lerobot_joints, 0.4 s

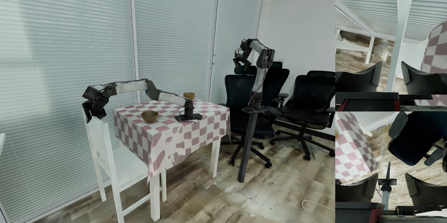R joints -11 85 109 -87 -5 -10, 272 -353 309, 47 0 -88, 1 -100 1, 87. L joints 94 161 157 -50 38 51, 39 946 57, 59 50 -64, 55 -82 -14, 61. Camera -967 801 434, 89 -31 -33, -32 -95 1
{"right_j1.pos": -10.9, "right_j2.pos": 85.0, "right_j3.pos": 109.3, "right_j4.pos": -87.1, "right_j5.pos": -4.9, "right_j6.pos": -10.1, "right_grip.pos": 100, "left_j1.pos": 93.7, "left_j2.pos": 160.6, "left_j3.pos": 157.0, "left_j4.pos": -50.3, "left_j5.pos": 38.3, "left_j6.pos": 50.9, "left_grip.pos": 70}

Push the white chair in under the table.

{"right_j1.pos": -10.9, "right_j2.pos": 85.0, "right_j3.pos": 109.3, "right_j4.pos": -87.1, "right_j5.pos": -4.9, "right_j6.pos": -10.1, "right_grip.pos": 100, "left_j1.pos": 93.7, "left_j2.pos": 160.7, "left_j3.pos": 157.0, "left_j4.pos": -50.3, "left_j5.pos": 38.1, "left_j6.pos": 50.9, "left_grip.pos": 24}
